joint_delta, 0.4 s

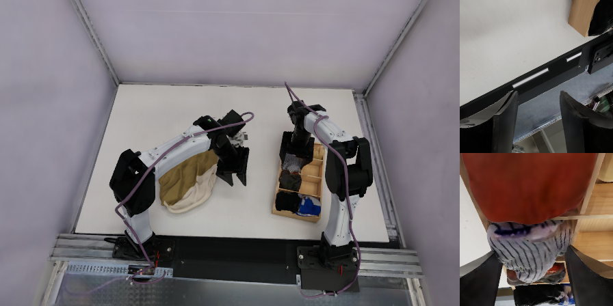R joints 14 116 89 -64 0 25, 330 -204 58, -2 -1 -100, -18 -98 1, 62. L joints -42 104 88 -60 23 -36, 213 -2 145, -8 -43 -90, -13 -89 44, 40. Camera -168 7 973, 50 3 -87, 5 -100 0

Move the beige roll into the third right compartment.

R500486593363500499500 L500500500500500500499
